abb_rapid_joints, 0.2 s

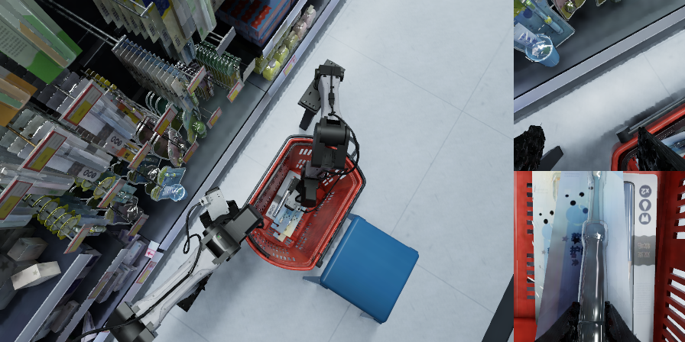R joints 116 157 66 17 8 22, -148 -41 176, 2 32 -95, 100 5 3, 18. L joints -102 66 48 -60 -33 -68, 45 178 554, 49 -27 -83, -51 -86 -2, 62. Camera -89 173 1488, 11 -16 -98, -84 -55 0
T_ROB_R: MoveAbsJ [116.5,157.0,66.4,16.9,8.2,22.2], vmax, fine, tool0;
T_ROB_R: g_MoveTo 17.7;
T_ROB_L: MoveAbsJ [-102.3,66.1,47.6,-60.3,-32.5,-68.3], vmax, fine, tool0;
T_ROB_L: g_MoveTo 61.7;

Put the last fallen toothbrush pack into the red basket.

T_ROB_R: MoveAbsJ [118.0,163.7,67.6,24.6,8.0,24.1], vmax, fine, tool0;
T_ROB_R: g_MoveTo 12.5;
T_ROB_L: MoveAbsJ [-102.3,64.9,47.8,-61.3,-33.6,-68.9], vmax, fine, tool0;
T_ROB_L: g_MoveTo 62.0;
